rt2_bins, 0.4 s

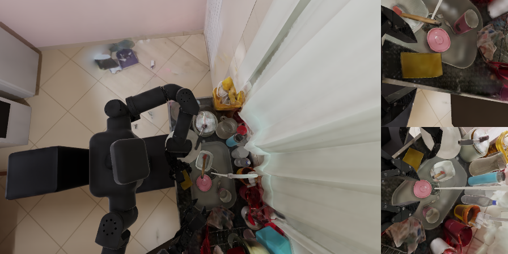R 322 -277 319, 44 36 -82, 64 -77 0, 50. L 235 -128 158, 17 -52 -84, -95 -30 -1, 100. Camera 297 -35 1223, 3 21 -98, 99 -12 0

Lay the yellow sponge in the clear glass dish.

0 128 128 128 128 128 128 138 131 119 114 128 128 128 20
